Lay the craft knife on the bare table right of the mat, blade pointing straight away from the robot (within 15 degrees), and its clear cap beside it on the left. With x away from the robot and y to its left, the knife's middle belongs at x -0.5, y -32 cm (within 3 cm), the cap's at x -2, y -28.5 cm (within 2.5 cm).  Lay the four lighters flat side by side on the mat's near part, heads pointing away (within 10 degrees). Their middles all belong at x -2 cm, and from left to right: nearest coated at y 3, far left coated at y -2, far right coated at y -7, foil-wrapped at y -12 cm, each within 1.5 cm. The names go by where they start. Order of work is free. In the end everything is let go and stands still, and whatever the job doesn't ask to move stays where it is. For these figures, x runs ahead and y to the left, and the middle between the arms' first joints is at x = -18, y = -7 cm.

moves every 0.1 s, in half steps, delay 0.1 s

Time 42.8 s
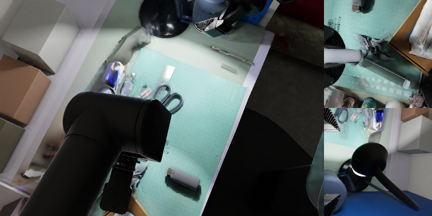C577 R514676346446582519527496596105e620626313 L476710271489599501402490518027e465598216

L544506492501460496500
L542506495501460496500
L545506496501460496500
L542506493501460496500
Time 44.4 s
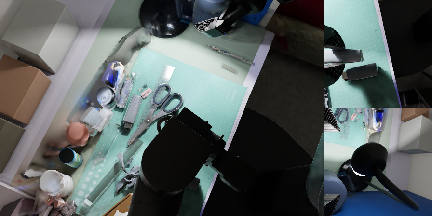C577 R514676346446582519527496596105e620626313 L508712268498600494444494417027e486622195

L522514496499484498500
L510520497498480501500
L513524494498480501500
L512518497500486500500
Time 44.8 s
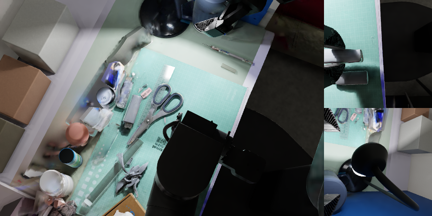C577 R514676346446582519527496596105e620626313 L511715268499600493457493410027e491625193

L508516498
L504516499
L501518498
L503518497
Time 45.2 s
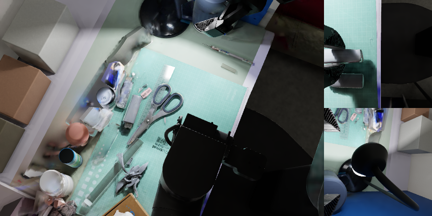C577 R514676346446582519527496596105e620626313 L512718268499600494461494408027e493626193

L505514497
L507508496498502499514
L505504497498502499509
L505504497499500498506
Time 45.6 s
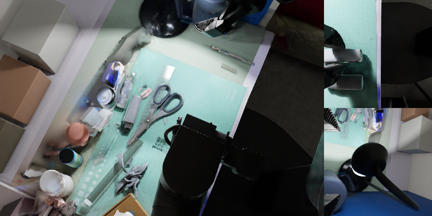C577 R514676346446582519527496596105e620626313 L512720268499600493461494408031e493627194

L501502498
hold
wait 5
L502478501
L501454504
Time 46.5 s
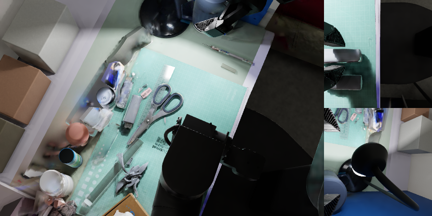C577 R514676346446582519527496596105e620626313 L512719267500600493461493408035e493627194

L476462527503500503540
L446484546505498505540
L433496551505496505540
L453498533503496503539
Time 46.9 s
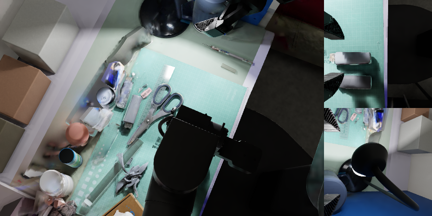C577 R514676346446582519527496596105e620626313 L507715272499600494461494408067e491626196

L457496532503496503528
L449498541505496503518
L433496551505496505507
L455496533
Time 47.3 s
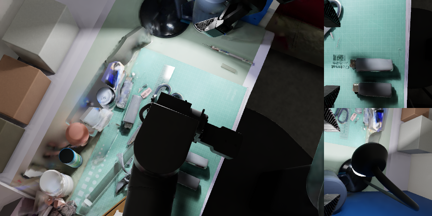C577 R514676346446582519527496596105e620626313 L498715279497600496464495407100e488625201

L457496534505498503500
L449498541505496503500
L436496546505494505500
L456496535
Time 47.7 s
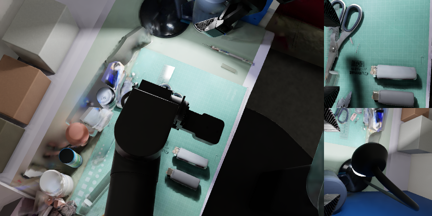C577 R514676346446582519527496596105e620626313 L489715286496600499466497406101e485624206

L466498526
L468498527502498501500
L466496526
L473496522
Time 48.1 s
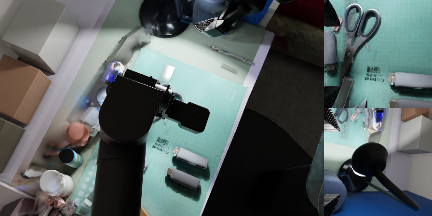C577 R514676346446582519527496596105e620626313 L482715291495600500467498405101e484622211

L478496518502498501500
L481496515
L483496513
L485496514
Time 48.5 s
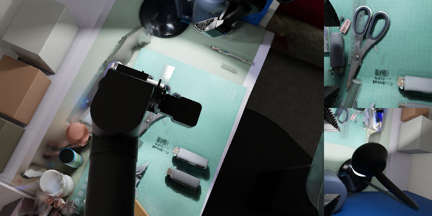C577 R514676346446582519527496596105e620626313 L479715294494600500468498405101e483622214

L483496515502500501500
L485496514
L488496509
L494496508
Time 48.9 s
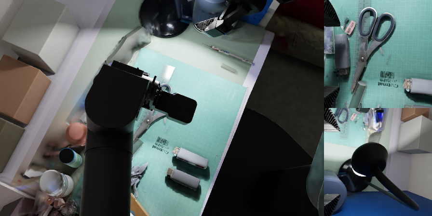C577 R514676346446582519527496596105e620626313 L477715295494600501468499405101e482621216

L497496505
L497496505
L497496505
L497496505
L499498504
hold
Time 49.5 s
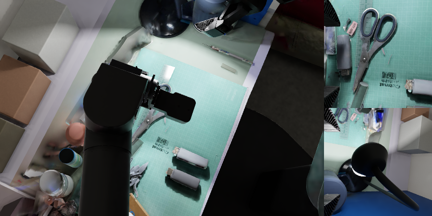C577 R514676346446582519527496596105e620626313 L476714296494600501468499405101e482621216

hold
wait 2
L498528501502498499500
L496554501
L500546494
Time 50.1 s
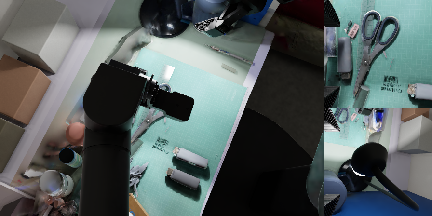C577 R514676346446582519527496596105e620626313 L475717297494600503469501405101e482621217

L506532492
L503528497
L505522495498500501478
L504510493498500501478
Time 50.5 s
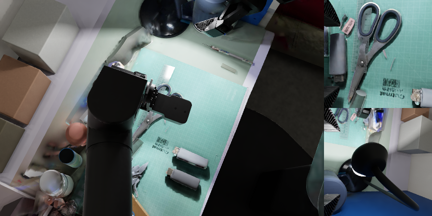C577 R514676346446582519527496596105e620626313 L475723297494600503469501405100e484622220

L505504497498500501481
L505504497500500500491
L503504495500500500494
L503504497499500498494
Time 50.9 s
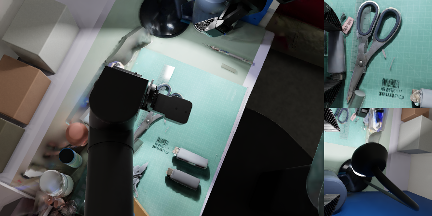C577 R514676346446582519527496596105e620626313 L475724297493600503470501405086e484622220

L503504497498500499494
L503494495498500501504
L503484495500500500490
L504456499
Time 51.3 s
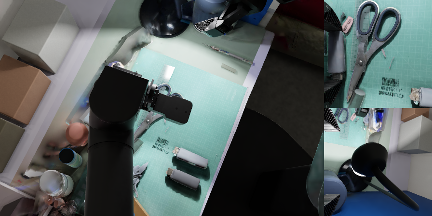C577 R514676346446582519527496596105e620626313 L475723297493600502469500405086e484622220

L501434502500500500504
L498452507
L496480507
L496496501
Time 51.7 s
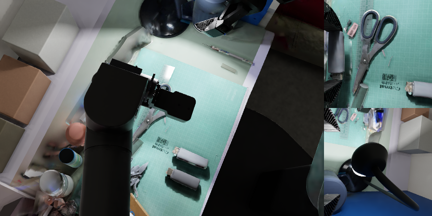C577 R514676346446582519527496596105e620626313 L476714297494600502469500405086e482621216

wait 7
L515500494499516498500
L530502488499532498500
L537502484499538498500
L539502483498540501500
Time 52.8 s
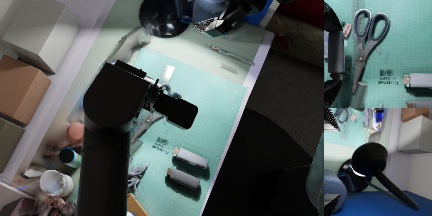C577 R514676346446582519527496596105e620626313 L479714295495600503456500410086e481620216

L537502484498540501500
L539504483500540500500
L535504482500540500500
L537502482498540499500
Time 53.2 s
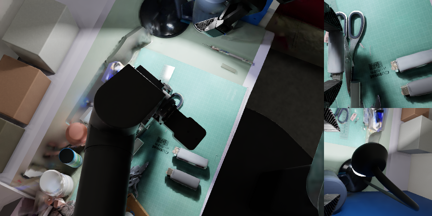C577 R514676346446582519527496596105e620626313 L487714292496600504433500425086e479618216

L537502484498540501500
L538502486500540500500
L541502485500540500500
L537502484500540500500
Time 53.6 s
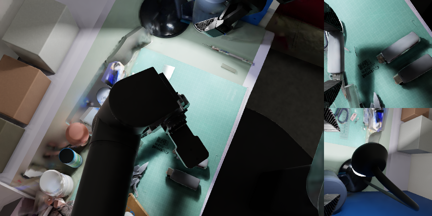C577 R514676346446582519527496596105e620626313 L494715289497600504415500447086e477616217

L539502485500542500500
L537502484498540501500
L539502485500540500500
L539502483500540500500
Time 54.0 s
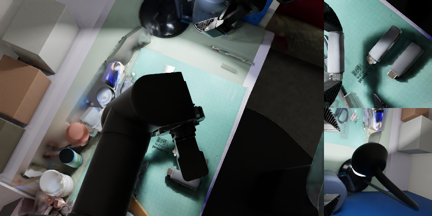C577 R514676346446582519527496596105e620626313 L501715286499600505404500472086e476614220

L538502481500540500500
L539502483500540500500
L539504483500540500500
L539506483500542500500e508504512
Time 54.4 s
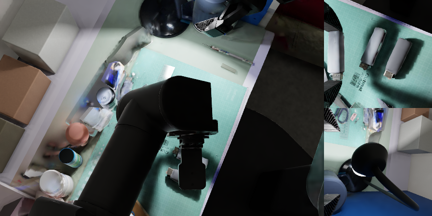C577 R514676346446582519527496596105e620626313 L509715283500600505400500500086e476613222

L537510482500542500500e509506512
L541514483499538498500
L530510488499524498500
L514514490500518500500
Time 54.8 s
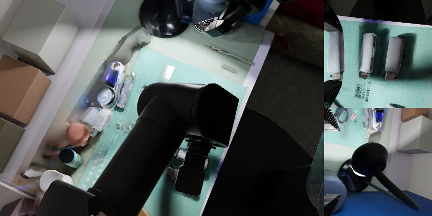C577 R514676346446582519527496596105e620626313 L516717281502600506403501526086e476613225

L505520495501518502500
L509522494501520502500
L507518496500516500500
L503516495500508500500e509512495
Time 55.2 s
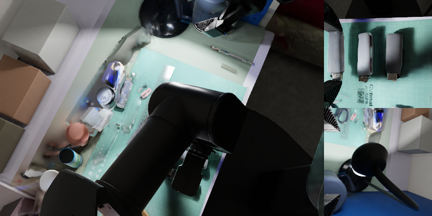C577 R514676346446582519527496596105e620626313 L517720280503600506407500538086e477613227

L499516498e512516491
L505516495
L505516497
L503514497
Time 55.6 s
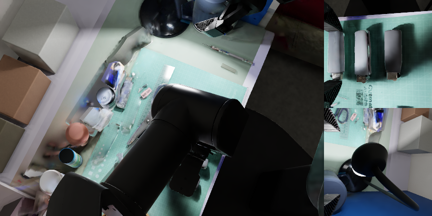C577 R514676346446582519527496596105e620626313 L517723280502600506408500539086e478615227

L505508495498500501514
L503504495498500501512
L505504497499500498510
L504502499
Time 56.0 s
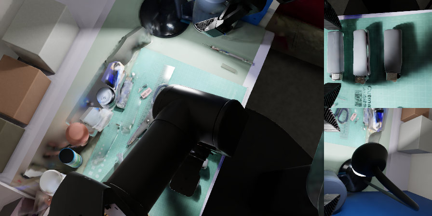C577 R514676346446582519527496596105e620626313 L517724280502600506408500539095e479615227

hold
L501502496
L501502498
hold
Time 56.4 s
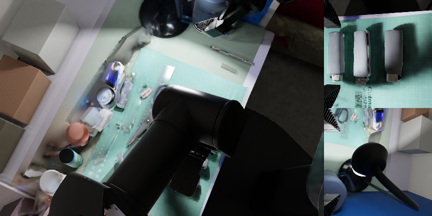C577 R514676346446582519527496596105e620626313 L517724280503600506408500539098e478615227

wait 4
L499476498
L499452496
L483454513501484502500
L468468525501466502500
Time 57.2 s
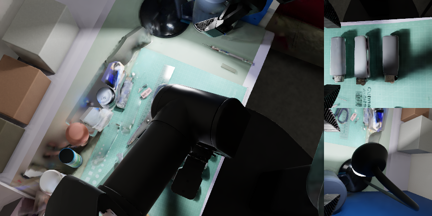C577 R514676346446582519527496596105e620626313 L517719279503600505407500538098e478615225

L464482526500458500491
L463486524498458501491
L464490526499460502493
L464492526501460502500
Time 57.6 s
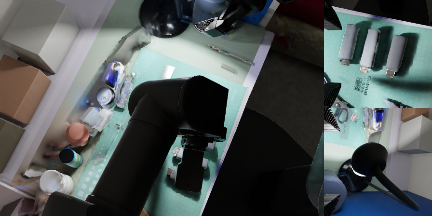C577 R514676346446582519527496596105e620626313 L511715283500600505401499512091e478616223

L463494524500458500500
L461496525500458500500
L462498527502458501500
L463500524502460501500
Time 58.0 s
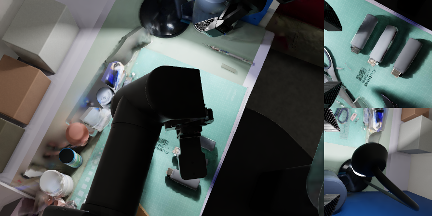C577 R514676346446582519527496596105e620626313 L503714288497600505401498483089e480618222

L463500523500460500500
L463498523501458502500
L463498524502458501500
L467500523502460499500
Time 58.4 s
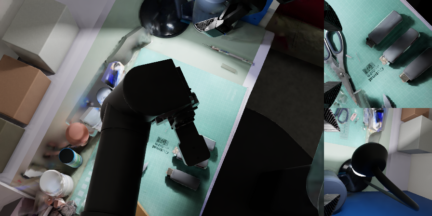C577 R514676346446582519527496596105e620626313 L496714293494600505410497456089e482620221

L461500523501460502500
L464498526502458501500
L466498526504458501500
L465500524502460501500
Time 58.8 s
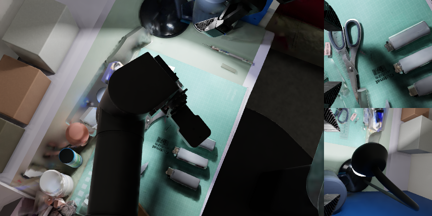C577 R514676346446582519527496596105e620626313 L488714298492600504427497432089e484622221

L465500524502460501500
L466498526504460501500
L466498522504462499500
L474498519502468499500
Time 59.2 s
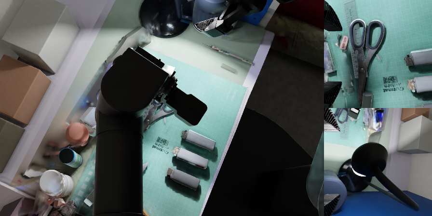C577 R514676346446582519527496596105e620626313 L481714302489599504449498414089e487624222

L477498515502474501500
L490500509502486499500
L489500505500490500500
L488498508500488500500
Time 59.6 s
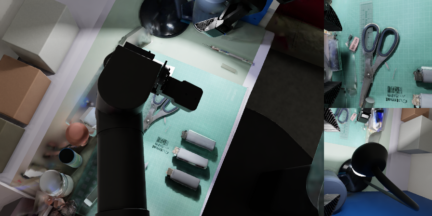C577 R514676346446582519527496596105e620626313 L477714305488599503462499407089e489625223

L486498510502484501500
L486500510502484501500e493494506
L488500508502486499500e491492506
L485498506501490502500
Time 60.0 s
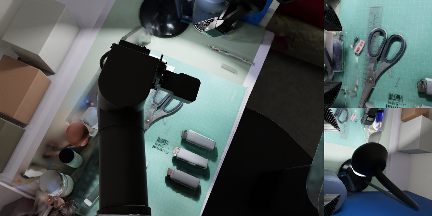C577 R514676346446582519527496596105e620626313 L475714307488599503472500404089e489625224

L491498505500494500500
L497496505
L496496501
L496496501
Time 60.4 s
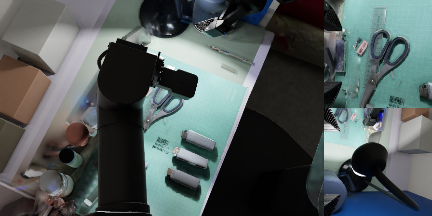C577 R514676346446582519527496596105e620626313 L474714307488599503475500403089e489624225

L496496501
L497496503
L497498503
hold
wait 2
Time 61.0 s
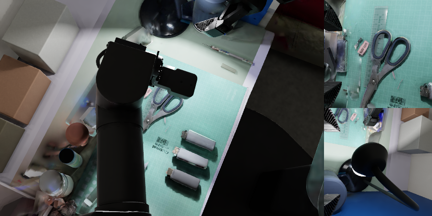C577 R514676346446582519527496596105e620626313 L474714307488599503475500403089e489624226

L496528501
L492556502
L493556496
L497540495
L498518499499500502475
